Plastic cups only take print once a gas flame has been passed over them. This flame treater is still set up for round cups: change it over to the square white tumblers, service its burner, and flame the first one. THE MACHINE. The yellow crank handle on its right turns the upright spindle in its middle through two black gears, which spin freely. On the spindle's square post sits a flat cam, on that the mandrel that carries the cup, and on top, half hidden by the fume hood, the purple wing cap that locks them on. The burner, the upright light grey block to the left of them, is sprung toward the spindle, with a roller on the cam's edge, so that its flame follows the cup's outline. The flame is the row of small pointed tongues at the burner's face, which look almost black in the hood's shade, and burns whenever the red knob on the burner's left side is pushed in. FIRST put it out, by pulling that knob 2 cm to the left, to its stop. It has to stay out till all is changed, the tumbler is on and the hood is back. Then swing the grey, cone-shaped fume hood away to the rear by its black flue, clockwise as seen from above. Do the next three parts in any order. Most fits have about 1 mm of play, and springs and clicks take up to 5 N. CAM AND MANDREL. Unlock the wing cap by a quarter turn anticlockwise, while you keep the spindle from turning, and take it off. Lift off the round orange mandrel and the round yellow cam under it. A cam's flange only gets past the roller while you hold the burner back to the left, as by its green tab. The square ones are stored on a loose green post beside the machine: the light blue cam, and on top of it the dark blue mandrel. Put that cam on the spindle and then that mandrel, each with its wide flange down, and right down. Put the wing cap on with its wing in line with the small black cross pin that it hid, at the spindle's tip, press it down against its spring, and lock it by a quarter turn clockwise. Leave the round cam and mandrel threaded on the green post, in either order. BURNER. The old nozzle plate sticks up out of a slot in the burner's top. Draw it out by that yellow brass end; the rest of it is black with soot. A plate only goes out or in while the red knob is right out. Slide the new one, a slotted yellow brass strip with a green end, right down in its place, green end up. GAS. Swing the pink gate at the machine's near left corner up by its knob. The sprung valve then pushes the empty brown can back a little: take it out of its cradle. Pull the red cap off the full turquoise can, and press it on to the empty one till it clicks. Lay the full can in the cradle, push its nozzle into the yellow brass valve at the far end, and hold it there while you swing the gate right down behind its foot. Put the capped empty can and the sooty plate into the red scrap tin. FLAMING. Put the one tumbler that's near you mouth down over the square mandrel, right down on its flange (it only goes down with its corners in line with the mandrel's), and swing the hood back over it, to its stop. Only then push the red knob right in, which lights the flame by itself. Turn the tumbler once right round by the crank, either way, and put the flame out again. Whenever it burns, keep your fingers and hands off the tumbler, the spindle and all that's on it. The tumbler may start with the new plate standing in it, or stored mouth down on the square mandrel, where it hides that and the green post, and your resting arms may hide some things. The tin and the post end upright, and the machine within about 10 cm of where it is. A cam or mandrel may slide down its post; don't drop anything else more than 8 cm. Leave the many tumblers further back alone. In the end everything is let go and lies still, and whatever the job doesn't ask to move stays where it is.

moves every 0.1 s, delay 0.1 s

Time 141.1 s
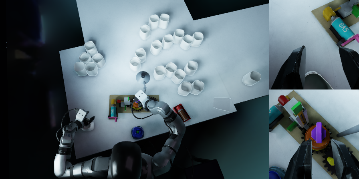C571 R509746315459580544571498570026e556715269 L431753296547559566583495445046e415720222

Re506488498 L455471496513502498500
L472484497507500500500
L484493498503499501500
L493497499
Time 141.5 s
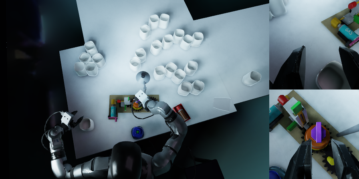C571 R509747315459580544571498571026e557713269 L421746295550550570582499443046e416721219

L494499500
L494498500
L494499500
L496498500
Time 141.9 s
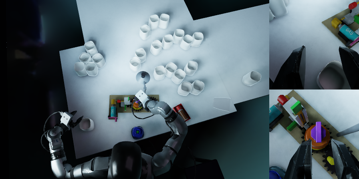C571 R509747315459580544571498570026e558713269 L420746295549550571582499443046e416721219

L498499500
hold
hold
hold
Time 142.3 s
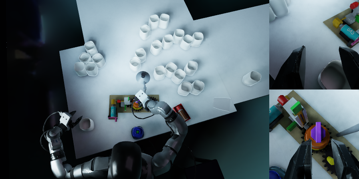C571 R509746315459580544571498570026e558713269 L420746295549550571582500443046e416721219

L511504498499500499460
L522508497498499498460
L541513496497499495469
L553516495497499494489
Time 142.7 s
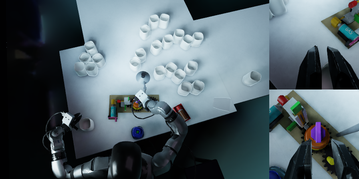C571 R509746315459580544571498570026e558713269 L424748295549551571583499444006e416722218

L564520493495499493500
L570524490494499492500
L574525489493499492500
L574526489493499492500
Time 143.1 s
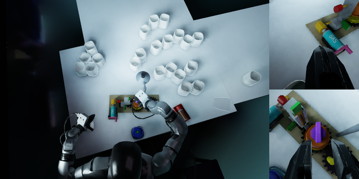C571 R509746315459580544571498570026e558713269 L447755294550549571584490447000e419729217

L570528490493500493500
L566528491493500493500
L561529495493500494500
L559529498493501495500
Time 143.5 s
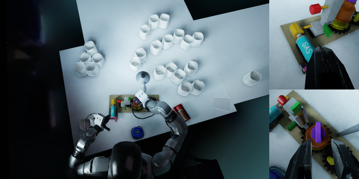C571 R509746315459580544571498570026e558713269 L469762295552548571585480451000e425740223

L556531503494501496500
L553534506495501498500e538532520
L543529506496501499500e534525516
L535524505497502500500
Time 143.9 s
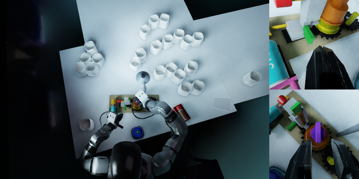C571 R509746315459580544571498570026e558713269 L484770299554547570584473453000e433749230

L529519505498502500500
L529515505499502499500
L529513505499502498500
L529511505499503498500
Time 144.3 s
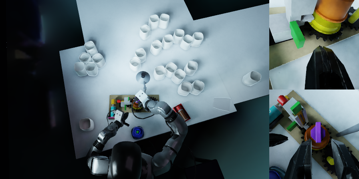C571 R509746315459580544571498570026e558713269 L493778303553550568585471455000e442754234

L522506502500503498500
L516501498501503499500
L512497496501503499500
L512495495501503498500
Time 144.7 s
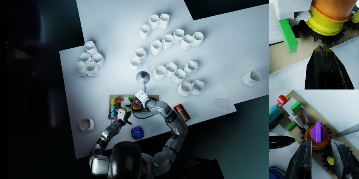C571 R509746315459580544571498570026e558713269 L496781304553550568585471456000e445755236

L512495495501503498500
L512495496501503498500
L509495497501503499500
L506496498
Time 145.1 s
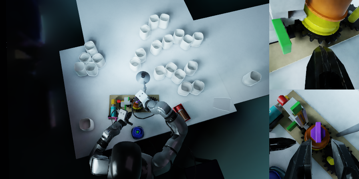C571 R509746315459580544571498570026e558713269 L498780303555550567584470454000e445755236

L504498499
hold
hold
hold
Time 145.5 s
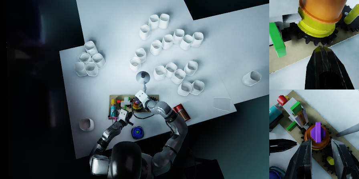C571 R509746315459580544571498570026e557713269 L498780303556549567583470453000e445755236

hold
R499504501
R497508503
R496511505
R497513504
R498512503
R498511503
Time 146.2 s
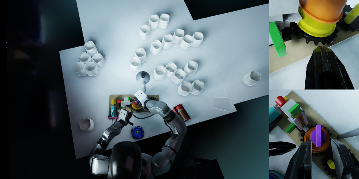C571 R507749317459579545571498570026e556714270 L498780303555549567583470453000e445755236

R498510502
R498509502
R498509501
R499509501
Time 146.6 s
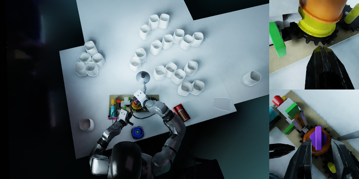C571 R507751318459579545571498570026e556715270 L498780303555549567583470453000e445755236

R499509501
R499508501
R498508501
R498508501
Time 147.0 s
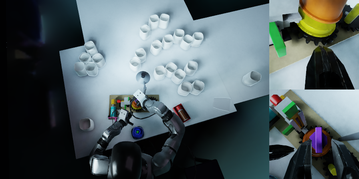C571 R506753318459579545571498570026e555716270 L498780303555549567583470453000e445755236

R498508500
R499508500
R499508500
R499508501
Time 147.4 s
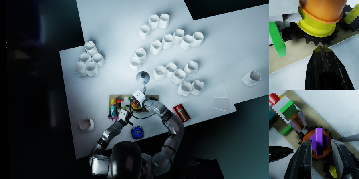C571 R506755319459579545571498570026e555717270 L498780303555549567583470453000e445755236

R499506500500500501474
R499505499500500501474
R500503499500500500488
R500503499500500499492
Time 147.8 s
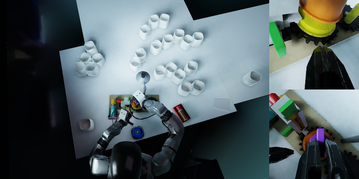C571 R505756319458579544571499570009e554718270 L498780303555549567583470453000e445755236

R500503499499500500492
R500502499499500500492
R500502499499507500492
R501503499499515500492
R502502499499520500492
R501501499499520501492
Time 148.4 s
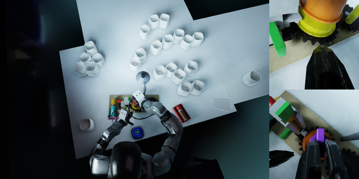C571 R505756319465579550580498560009e553721270 L498780303555549567583470453000e445755236

R502502499499521501492
R501502499499521501492
R501502500499521501492
R500502499499521501492
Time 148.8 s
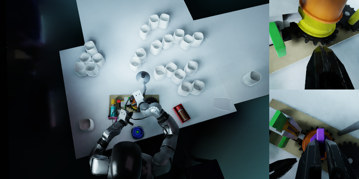C571 R505756319478579557592498539009e548727269 L498780303555549567583470453000e445755236

R501502499499522501492e480521497
R501502499499522502492e478521496
R503501500499522502492
R502502500499520501492
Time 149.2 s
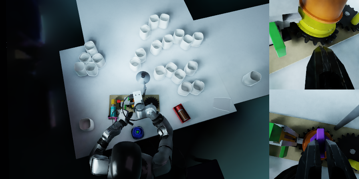C571 R505756319491579561599498517009e543732269 L498780303555549567583470453000e445755236

R502502500499513500492
R502502500500506500492
hold
hold
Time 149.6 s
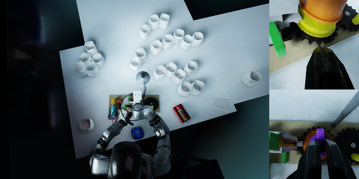C571 R506756319499579561600499503009e540734268 L498780303555549567583470453000e445755236

hold
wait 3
L502501501
R501502500 L504503502
R501502500 L505505503
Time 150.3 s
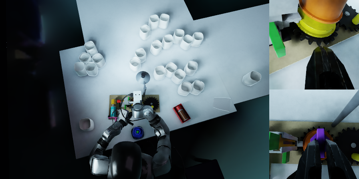C571 R506756319499579561600499503009e540734268 L499780304555550567583470453000e446755237

R501502500 L505504503
R500502500 L505503503
R501503500 L503502502
R501502500 L503502502
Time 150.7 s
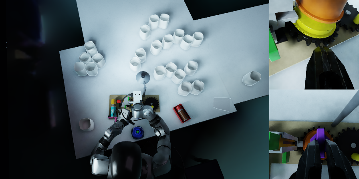C571 R506756319499579561600499503009e539734268 L501782304555550567583470453000e447755238

R501502500e495505498 L503502502
R501503499e494506497 L504502503
R501503500 L504503503
R501503500 L504503503
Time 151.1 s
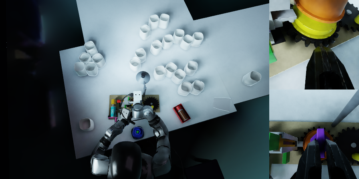C571 R506756319499579561600500502009e538735267 L502783305555550567583470453000e448756238

R501503500 L504503502
R501503499 L504502502
R500503499 L502501502
R500503499
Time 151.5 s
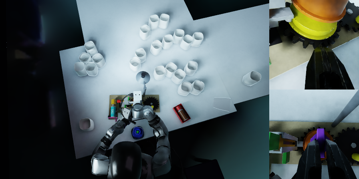C571 R506756319499579561600499502009e538735267 L503784306555550567583470453000e449756239

R501504500
R500504500499492499492
R500503500500484499492
R499503499499478499492e511495500
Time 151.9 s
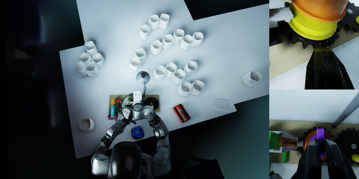C571 R505756320494579561599499511009e540734268 L503784306556550566583470453000e449756239

R499503499499478499492e510494501
R499503499499477499492
R499503499500477499492
R499503499500477498492
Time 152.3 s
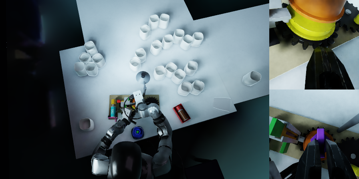C571 R505756319477579557593500538009e545731268 L503784306556549566583470452000e449756239

R499503499500477498492
R498503499500476497492
R498503499501477497492
R499504499501477497492
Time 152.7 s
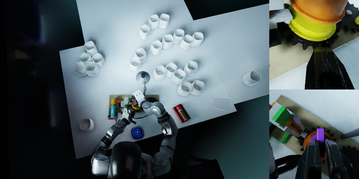C571 R505756319462579548579500562009e550725269 L503784306555549567583471453000e449756239

R499503499501477498492e514477501
R500504498500476497492
R500504499500476498492
R501504499500477498492
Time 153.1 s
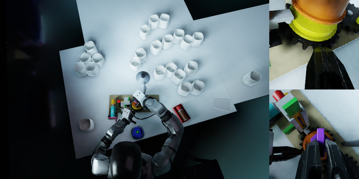C571 R505756319450579537559499581009e554717270 L503784306555549567583471453000e449756239

R500504499500477498492
R501504498500477498492
R501504498500477498492
R501503498500477498492
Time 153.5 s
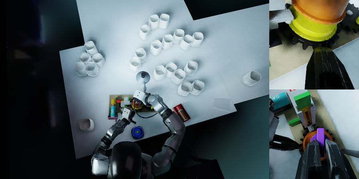C571 R505756319442579522535499594009e554714271 L503784306555549567583471453000e449756239

R502504499500477498492
R502503499500477498492
R503503499500477498492
R503503499500485499492
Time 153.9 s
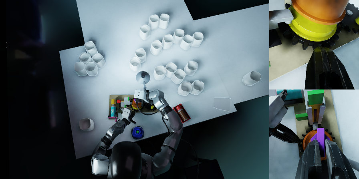C571 R505756318439579507511499599009e551713273 L503784306555549567583471453000e449756239

R503503500500493499492
R502503499
R501503499
R501503499
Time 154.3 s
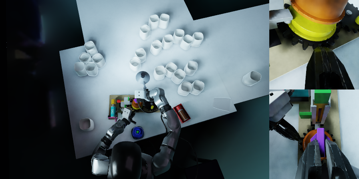C571 R505756318438578502501499600009e549713274 L503784306556549567583470453000e449756239

R501503500
R501503500
R501503499
R501502499499503498492
R501501499499506498492
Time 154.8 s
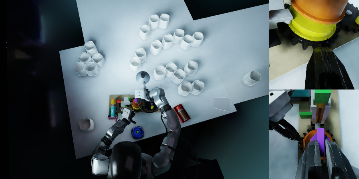C571 R505756318438578502501499600009e549713274 L503784306556549567583470453000e449756239

R501496500499505499492
R501491499499503499492
R501481499
R502474500
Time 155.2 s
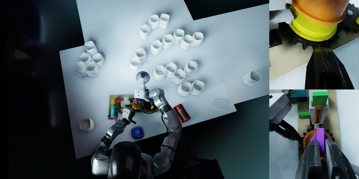C571 R505754318440580505506498600009e550711273 L503784306555549567583471453000e449756239

R500479500
R498488500
R498493500
R499494501
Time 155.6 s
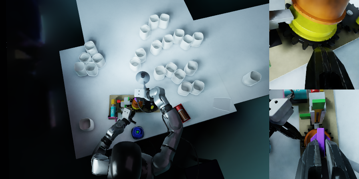C571 R506750318441581505506499600009e551709273 L503784306555549567583471453000e449756239

R499494501
R499495501
R499497501
hold
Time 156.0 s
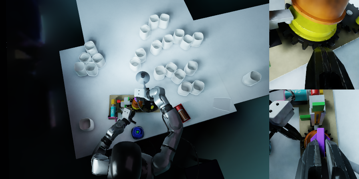C571 R505749318440580505506499600009e551708273 L503784306555549567583471453000e449756239

hold
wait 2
R499504492500500501492 L497494496
R497508483500500502492 L493487491
R496512476500500503492 L489480490501500500530
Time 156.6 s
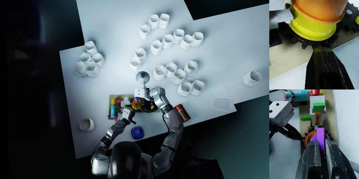C571 R505749317440580505507499600009e552709273 L502783305555550567583471453000e449756239

R493514473499499503492 L488477491501500500530
R493516475500500503492 L481473495501501503521
R494518477500500503492 L475470498500501507500
R493521479 L465471501501503515500
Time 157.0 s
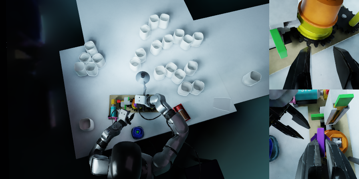C571 R504755308437578505507499600009e559712268 L495774303553552567584476452030e442753238

R494523480500500503492 L457474503501505521500
R495528480 L458483503501505522500
R495532479500500503492 L464489502500504519500
R495538478501499503492 L479495501500502511500
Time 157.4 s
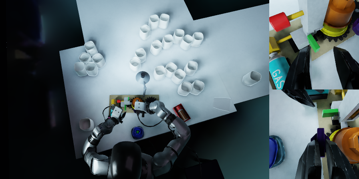C571 R503764301435576505508501600009e562718264 L482766304543562565584498446030e435748244

R495545476501499503492 L489498501500500504500
R495539483e498528488 L496499501
R496531491e495524492 L496499502
R500522499 L497498503
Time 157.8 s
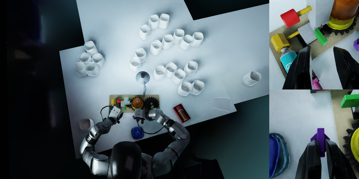C571 R502777295433574505508501600009e562725261 L480766303542565564583501445030e433746245

R500516500 L497498503
R500511497 L497499502
R500507495 L498500501
R500505494
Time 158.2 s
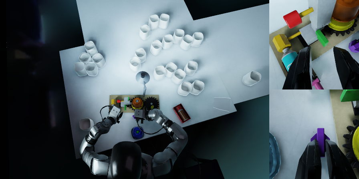C571 R502781296433574507509499600009e561729260 L479766303542564565584501446030e433746245

R499505494
R500505494
R500505494
R499504495
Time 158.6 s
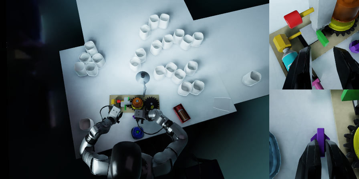C571 R502781296433574507508499600009e561729260 L479766304541564565584500446030e433746244

R500503496
R500503496
R500503496499499499522
R500503497499500499522
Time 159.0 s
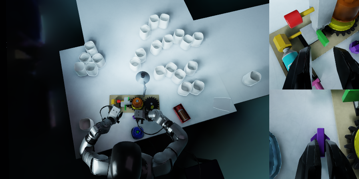C571 R502781295433574506508499600014e561729260 L479766304541564565584500446030e433746244

R500502499499500500516
R499496503
R499496504
R500496504
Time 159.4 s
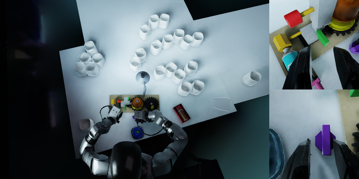C571 R502783294433574504507501600029e561730259 L479766304541564565584500446030e433746244

R500497503
R500498503
R500498502
R504491501
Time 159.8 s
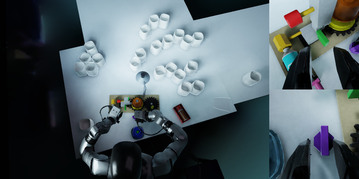C571 R502782295433574505508500600029e561729259 L479766304541564565584500446030e433746244

R507484500
R508477497
R507475495499498501500
R507466486499491502522
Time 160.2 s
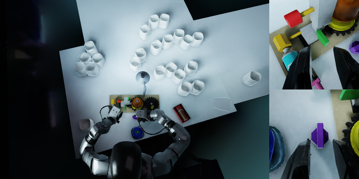C571 R505777295433574506508499600029e564725259 L479766304541564565584500446030e433746244

R506458479498485503522
R502457468498477505512
R498459462498472507500
R499471459498468507500
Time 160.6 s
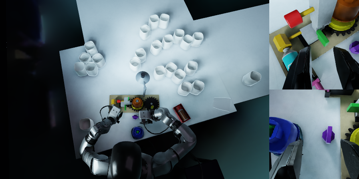C571 R509762286431572489484501599051e569718257 L479766304541564565584500446030e433746244

R500481459499467507500
R501492465499471506500e500509498
R503499471499476504500e499510498
R502502483499487502500
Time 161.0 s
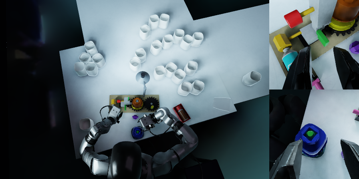C571 R509757275434567465453500588051e570717256 L479766304541564565584500446030e433746244

R502501493500494501500
R501501498
R501501498
R500502499
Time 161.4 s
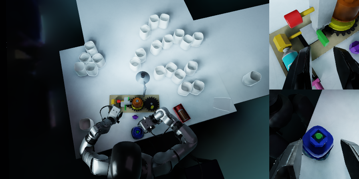C571 R509756272437566460445498583051e569718256 L479766304541564565584500446030e433746244

hold
hold
hold
hold
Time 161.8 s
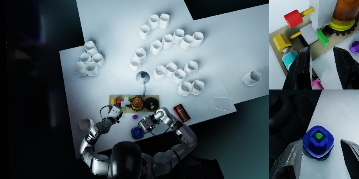C571 R509757272436566459445499584051e569719256 L479766304541564565584500446030e433746244

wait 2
R498505498
R496511497
R495515496
R495516496500499500500
